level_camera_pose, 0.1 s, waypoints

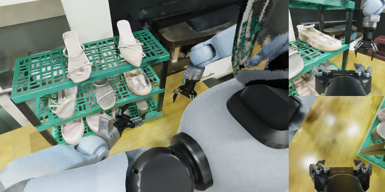R 195 727 556, -17 96 -22, -77 1 63, 91. L -31 623 464, 45 36 82, 88 -4 -47, 86. Camera 887, 0 75 66, 100 0 0
R549682389483596478423501563091 L492656366545536582588496453086

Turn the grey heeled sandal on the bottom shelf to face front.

R549682389483596478422501563092 L493668366540537584591496458086
